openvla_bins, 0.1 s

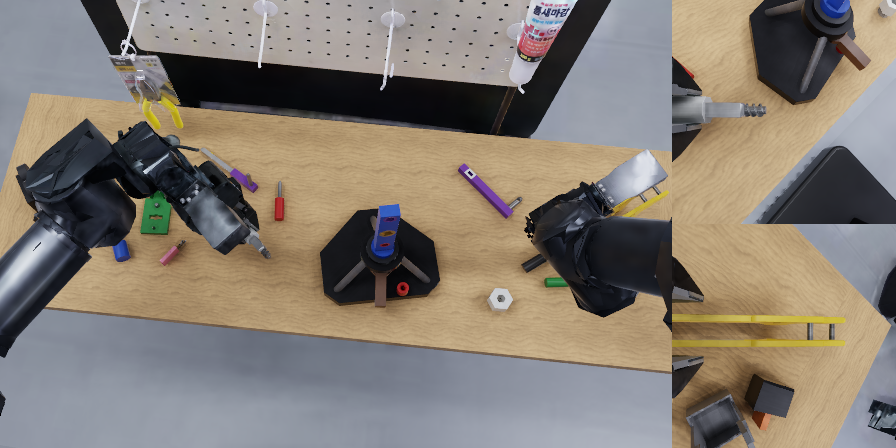R 378 8 1036, 44 9 90, 47 82 -31, 42. L -136 5 986, 39 41 82, -71 71 -1, 20. Camera 1164, 0 -36 -93

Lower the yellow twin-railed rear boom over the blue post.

131 128 135 128 128 128 102 128 128 128 128 128 128 0
